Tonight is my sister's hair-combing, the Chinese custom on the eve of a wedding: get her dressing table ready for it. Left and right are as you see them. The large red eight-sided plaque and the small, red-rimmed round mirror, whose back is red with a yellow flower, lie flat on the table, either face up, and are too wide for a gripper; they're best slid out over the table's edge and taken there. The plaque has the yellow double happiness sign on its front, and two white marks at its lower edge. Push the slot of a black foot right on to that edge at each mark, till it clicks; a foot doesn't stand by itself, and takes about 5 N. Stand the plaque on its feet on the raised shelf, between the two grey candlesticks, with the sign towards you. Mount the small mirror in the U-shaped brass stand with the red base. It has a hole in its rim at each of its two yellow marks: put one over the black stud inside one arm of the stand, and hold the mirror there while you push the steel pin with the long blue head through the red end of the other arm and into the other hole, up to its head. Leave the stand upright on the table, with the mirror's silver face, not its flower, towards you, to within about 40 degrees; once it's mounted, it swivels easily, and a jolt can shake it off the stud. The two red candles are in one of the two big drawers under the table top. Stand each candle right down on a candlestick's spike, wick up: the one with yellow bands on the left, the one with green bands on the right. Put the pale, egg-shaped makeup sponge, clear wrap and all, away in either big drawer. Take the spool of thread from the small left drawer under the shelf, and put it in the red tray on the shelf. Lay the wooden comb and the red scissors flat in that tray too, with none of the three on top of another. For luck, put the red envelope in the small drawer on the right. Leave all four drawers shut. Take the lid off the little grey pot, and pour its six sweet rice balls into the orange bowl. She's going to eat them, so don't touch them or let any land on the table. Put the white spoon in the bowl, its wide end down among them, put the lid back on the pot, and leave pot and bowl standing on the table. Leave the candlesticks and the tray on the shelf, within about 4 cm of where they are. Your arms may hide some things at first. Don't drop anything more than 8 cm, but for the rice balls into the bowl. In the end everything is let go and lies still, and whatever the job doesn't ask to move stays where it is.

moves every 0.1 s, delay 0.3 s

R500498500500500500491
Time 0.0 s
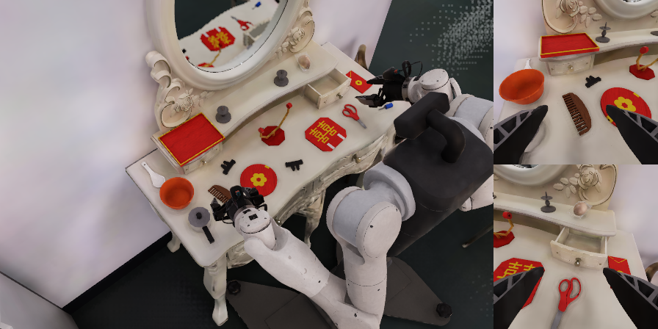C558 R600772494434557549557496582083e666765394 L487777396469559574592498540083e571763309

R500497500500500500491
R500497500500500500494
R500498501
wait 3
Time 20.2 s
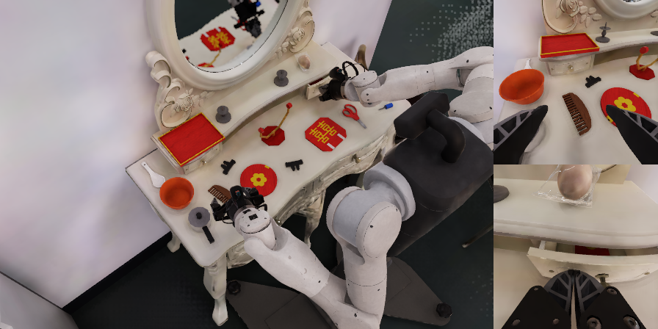C558 R568796517451565559577499564000e668720468 L487777396469559574592498540083e571763309

R496497505
R496497505e499505499
R495497506
R495498506
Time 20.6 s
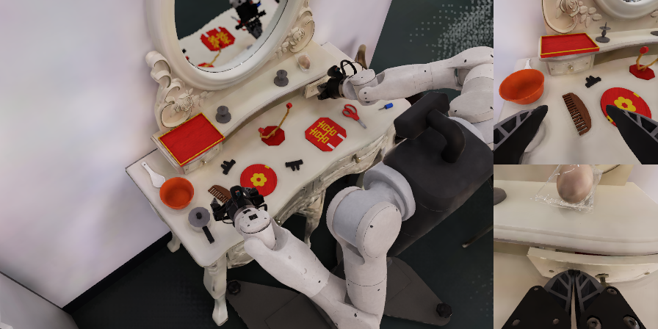C558 R567796518451565559577499564000e667720468 L487777396469559574592498540083e571763309

R497498504
R498498502
R498498502
R498498501
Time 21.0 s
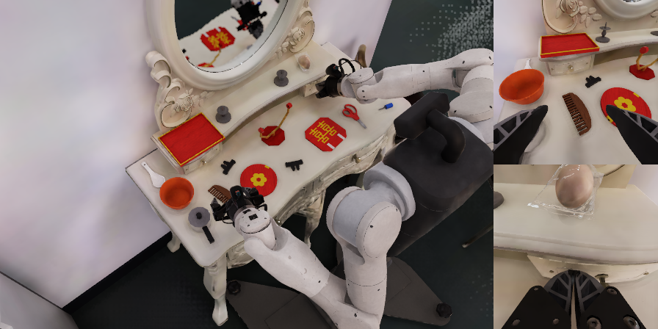C558 R565796520451565559577500564000e666721468 L487777396469559574592498540083e571763309

R499497501
R499497501
R499497501
R499498501
R499498501
R499498501
R499498501
R499498501
R499498501
R499498501
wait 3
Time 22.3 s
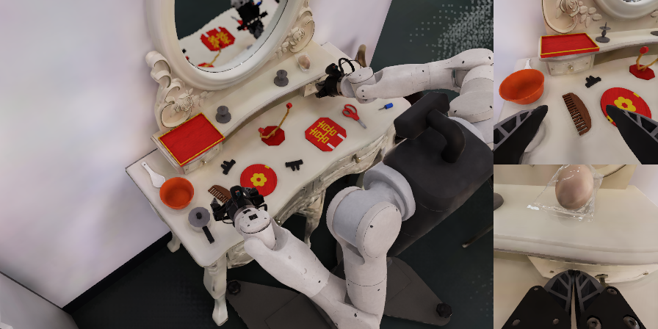C558 R565796521451564559577500564000e666722468 L487777396469559574592498540083e571763309

hold
R499500501
hold
R498500502
R498501503
R497501503
R497500503
R498500503
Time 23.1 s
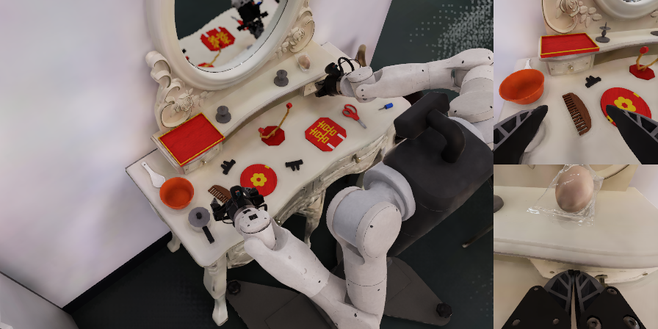C558 R565795521451564559577500564000e666722468 L487777396469559574592498540083e571763309

R498500503
R497499505
R496498506
R500500500500500500500
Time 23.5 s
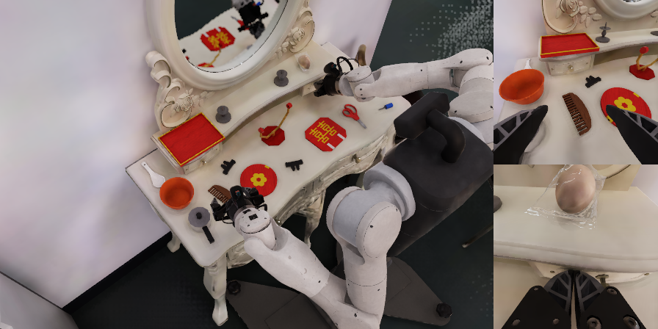C558 R564796522451565558576500564000e665722469 L487777396469559574592498540083e571763309

R500500500
hold
hold
hold
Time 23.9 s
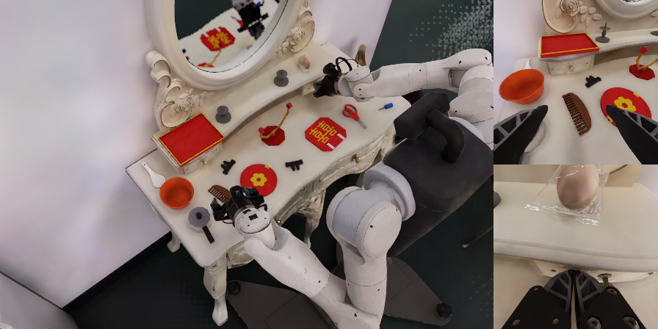C558 R563797521451566558576500565000e664722469 L487777396469559574592498540083e571763309

R504495496e505498499
R511486487e516493496
R513485483e518492494
R506493488e510496497
R502500495
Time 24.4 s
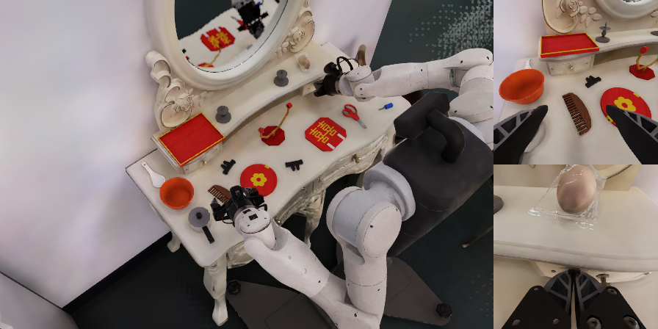C558 R565795521451565558577500564000e666721469 L487777396469559574592498540083e571763309

R501503498
R501503498
R501503498
R501503498
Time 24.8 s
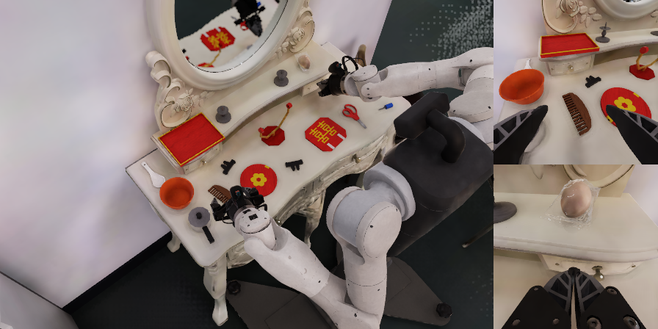C558 R567791518451565558576500565000e670720467 L487777396469559574592498540083e571763309

R501503498
R501502498
R501502498
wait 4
R506502497498501499500e503499499
R521505489492504496500e512497495
R537506477486506493500e522493490
R548503465483507491500e529488486
R553499454482505489500e531483484
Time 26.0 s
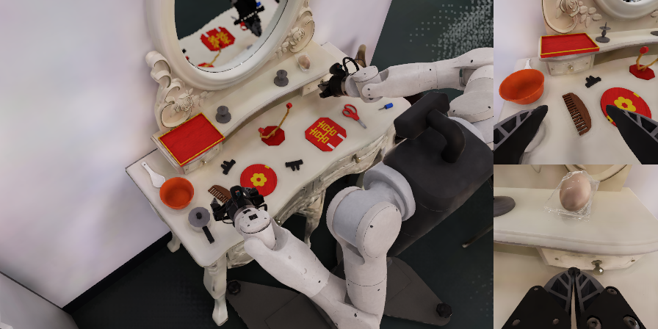C558 R570793516453568557577501563000e672719467 L487777396469559574592498540083e571763309

R551493449483502488500e530479483
R545490451486499488500e525478485
R534489459489497490500e518480488
R521492473493497493500e510487493
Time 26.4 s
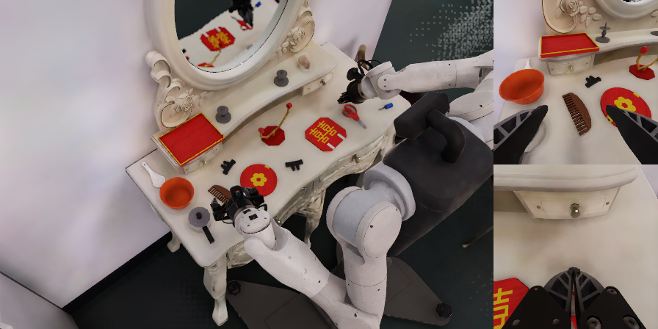C558 R587795503467584543583503556000e681715462 L487777396469559574592498540083e571763309

R507495490498498497500e504495497
R500498498
hold
hold
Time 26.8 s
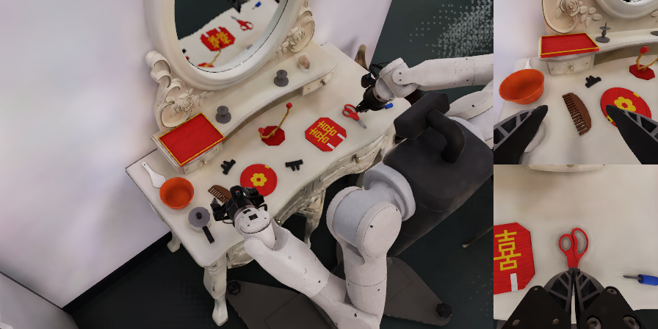C558 R603791486480594528582500558000e688707457 L487777396469559574592498540083e571763309

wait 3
R500500500500500500540
R500500500500500500540
R500500500500500500534
R500500500500500500514
hold
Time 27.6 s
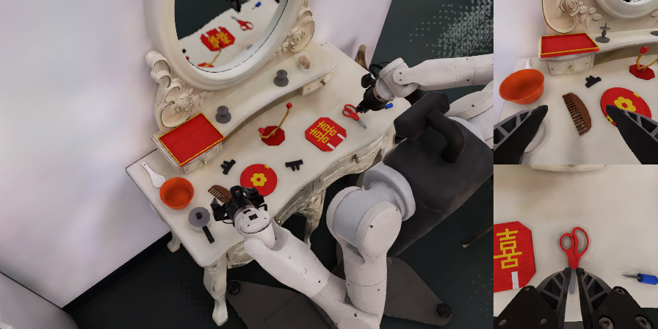C558 R603791486480594528581500558020e688707457 L487777396469559574592498540083e571763309

hold
hold
hold
hold
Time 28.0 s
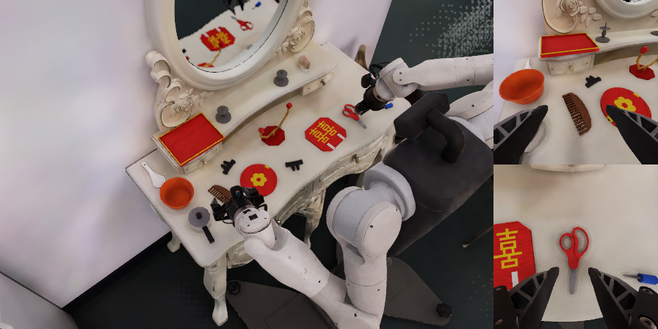C558 R603791486480594528581500558043e688707458 L487777396469559574592498540083e571763309

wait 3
R499505502
R499509503
R499511503
R500511502
R500510502
R500510502
R500509502
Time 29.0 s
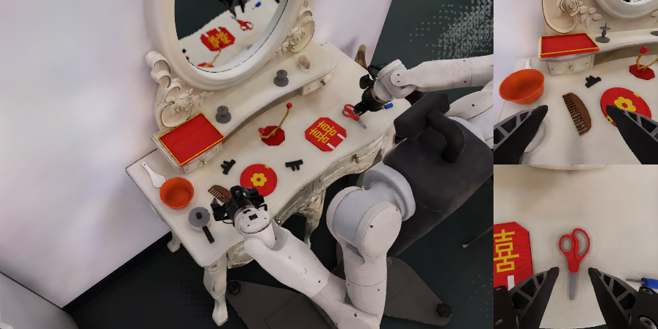C558 R602794487480594528581500559043e687709458 L487777396469559574592498540083e571763309

R500508502
R500507502
R500506501
R501504500
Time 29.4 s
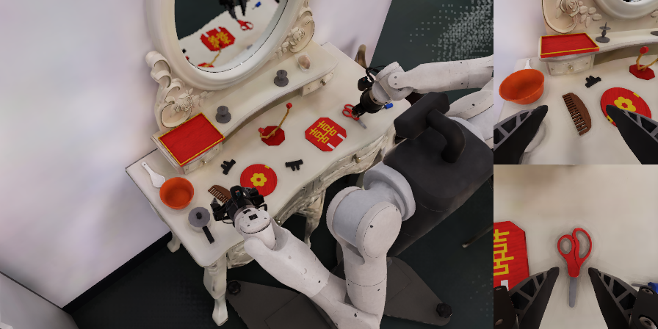C558 R601797488480594528581500558043e687711459 L487777396469559574592498540083e571763309

R501505501
R501506501
R500506501
R500506501
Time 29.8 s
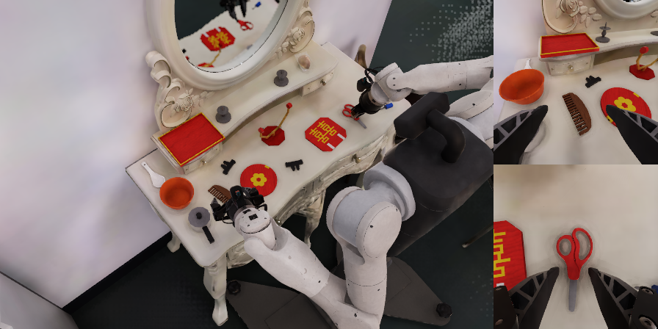C558 R601798489480594528581500558043e686712459 L487777396469559574592498540083e571763309

R500506501
R501506501
R500506501
R500507501
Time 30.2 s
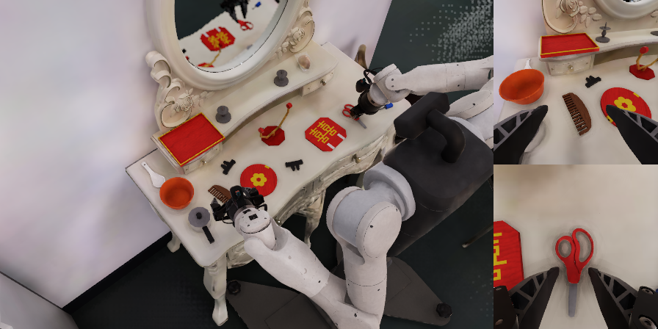C558 R600800489480594528581500558043e685713459 L487777396469559574592498540083e571763309

R500507501
R501504501
R501502500500501500460
R501501500500501500460
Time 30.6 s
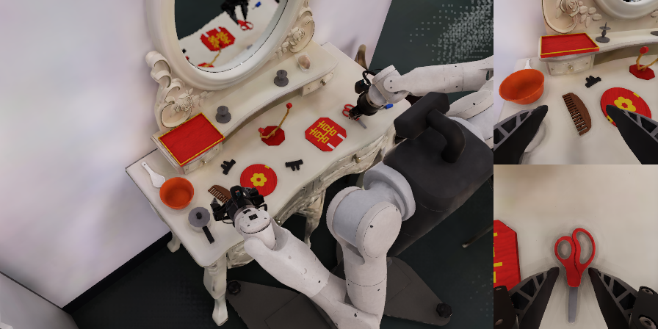C558 R600802490480594528581500558043e685714459 L487777396469559574592498540083e571763309

R502502499500501500471
R501502499500500500480
R501501499499500500480
R502501498499500500480
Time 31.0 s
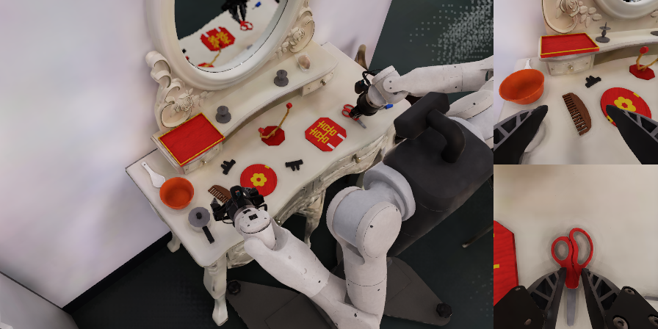C558 R600803490480594528582500558021e684715459 L487777396469559574592498540083e571763309

R502501499
R502502500
R501502500
R501502500
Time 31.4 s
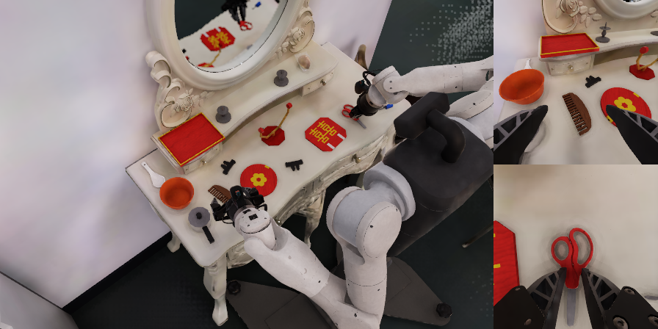C558 R600803490480594528582500558021e685715459 L487777396469559574592498540083e571763309

R501502499
R502501499
R502501499
R502502499
R501502499
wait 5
R501484499
R501466499
R498471504
R497488504
R499498501
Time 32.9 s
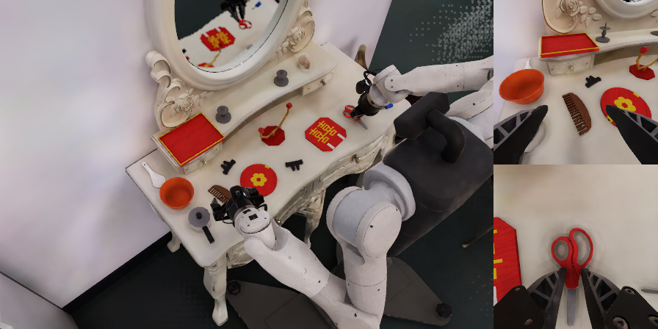C558 R601799488481594527582500557021e685713459 L487777396469559574592498540083e571763309

R499498501
R499498501
R499498501
R499498501
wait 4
R493499498499499501490e497503502
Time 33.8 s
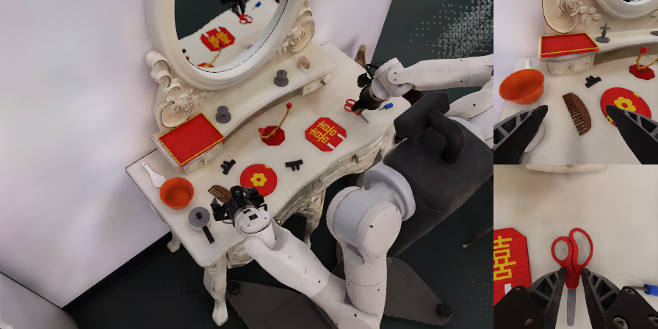C558 R600794489480594528582500558021e686711459 L487777396469559574592498540083e571763309

R474496490496496504490e490510506
R449490479493491508490e479518512
R427480468491486511490e467522518
R413469457490481513490e455522522
R408458448491476513490e445516524
R413449440493472512490e437508524
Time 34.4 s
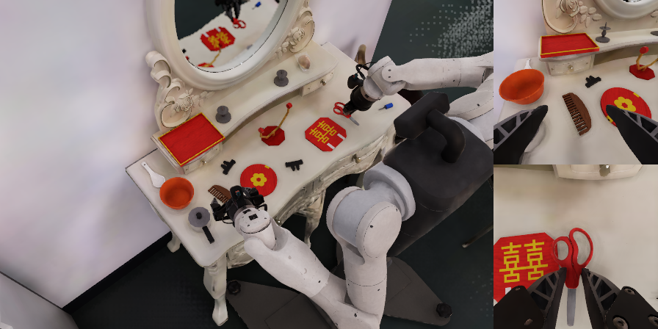C558 R586791483471594518575511565021e680716462 L487777396469559574592498540083e571763309

R424444437495471510490e435498521
R439447438497472507490e437490517
R455454444500476505490e445485511
R470465456501481504490e458485507
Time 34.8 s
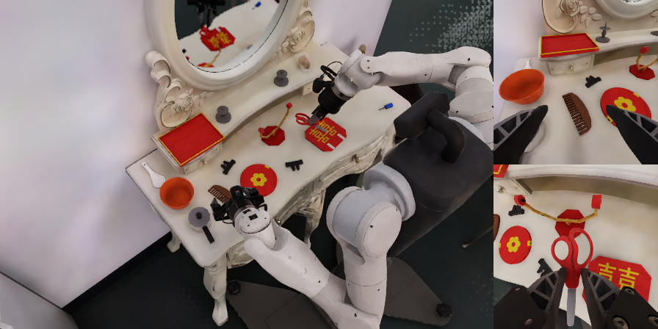C558 R551774459454588492545531584021e658721471 L487777396469559574592498540083e571763309

R484480474501488502490e475489503
R494493491501496500490e489495501
hold
hold
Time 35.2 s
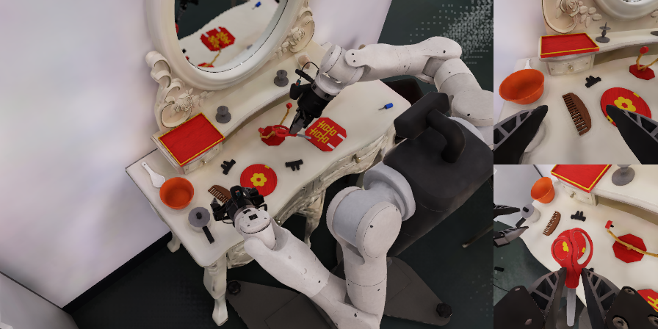C558 R535758439453585476516535592021e639717475 L487777396469559574592498540083e571763309

hold
hold
R497502501e498501500
R489503504500502500490e492501499
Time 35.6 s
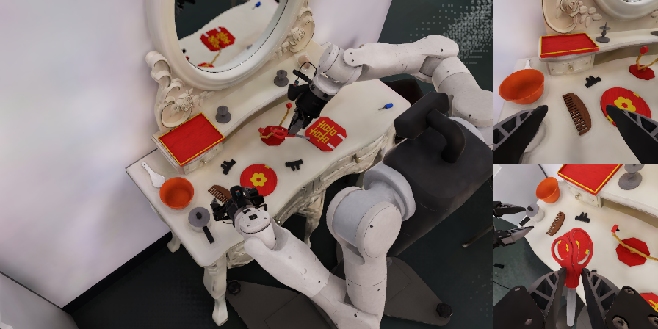C558 R534756436453585475512534593021e636716475 L487777396469559574592498540083e571763309

R478505508499504500490e484501498
R467508511499506500490e475501497
R459511515500508500490e468501495
R453514516501509500490e463501492
R448516517502510500490e458500489
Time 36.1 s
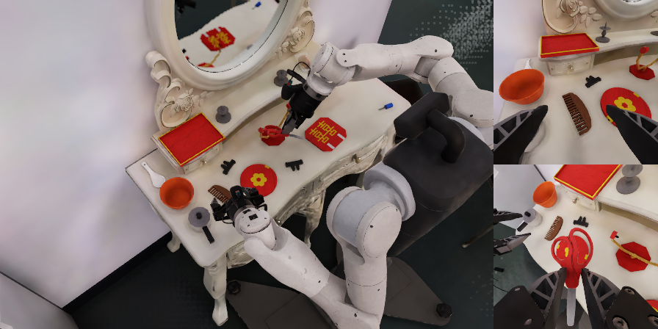C558 R527757438452585476516535592021e631716474 L487777396469559574592498540083e571763309

R446518517503510500490e455498485
R445518518505510500490e454497481
R447518518506510500490e454496478
R450516517507510501490e456494474
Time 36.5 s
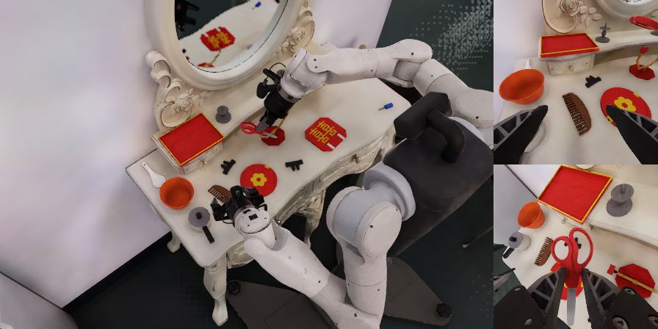C558 R507763444449585484527533590021e615716470 L487777396469559574592498540083e571763309

R454513518509510501490e459493472
R458509517510509501490e462493470
R463505515511508502490e466493469
R469501514511507502490e472493471
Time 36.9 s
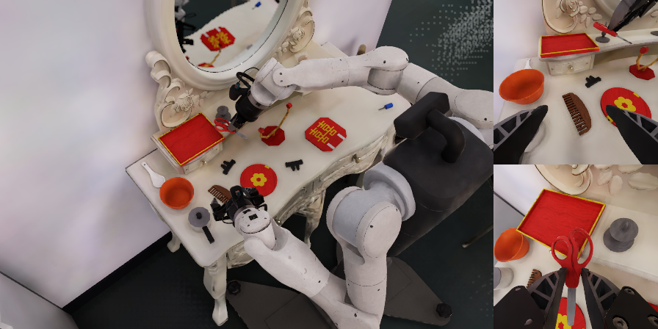C558 R486769451447585500539525588021e597715461 L487777396469559574592498540083e571763309

R475498512510505502490e477493474
R480496510508504502490e482494478
R487496509506503502490e488496483
R492497505504502501490e493498490
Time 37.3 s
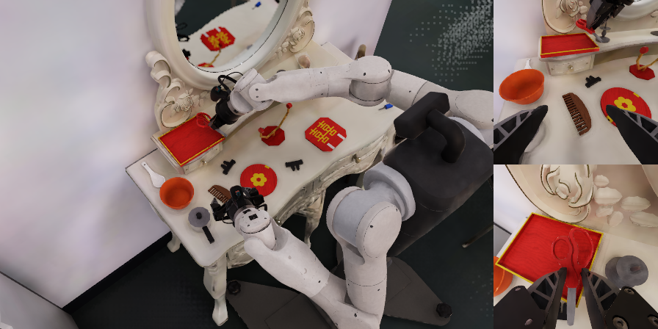C558 R471770456445582518548513587021e584712449 L487777396469559574592498540083e571763309

R497499503e497499495
hold
hold
hold
